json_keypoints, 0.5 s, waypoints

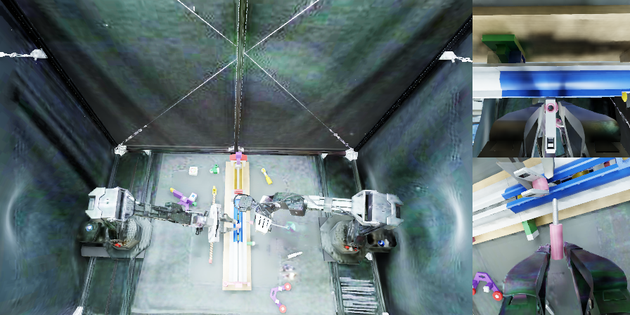R 39 -87 132, -16 29 -94, 94 -24 -24, 12. L 33 1 96, 1 -85 -52, 100 0 1, 16. Camera -208 17 1216, 45 -1 -89, 2 -100 2
{"right": {"points": [58.5, -122.1, 245.0, 24.1, -83.2, 135.7, 54.1, -91.0, 128.1]}, "left": {"points": [32.4, 102.9, 159.1, 51.3, 0.6, 96.6, 15.0, 0.5, 96.4]}}

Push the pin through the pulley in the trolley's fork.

{"right": {"points": [46.8, -122.8, 233.2, 26.2, -90.0, 119.2, 45.9, -92.5, 116.6]}, "left": {"points": [32.4, 102.7, 159.2, 43.2, 0.4, 96.7, 23.2, 0.3, 96.6]}}
